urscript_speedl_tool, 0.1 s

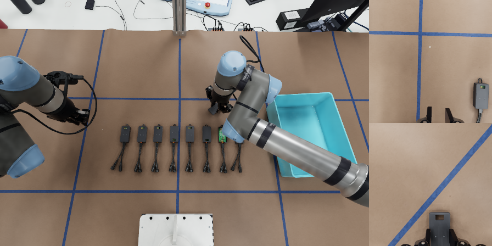R 146 777 358, 0 100 0, 65 0 -76, 34. L -367 665 245, 0 100 0, 100 0 0, 26. Camera 796, 1 94 34, 100 -1 0

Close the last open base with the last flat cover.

speedl(in_tool([-0.063, 0.169, -0.069, 0.00, 0.00, -0.91]), a=5) # right
rq_move(255) # right
speedl(in_tool([0.000, 0.000, 0.000, 0.00, 0.00, 0.00]), a=5) # left
rq_move(179) # left
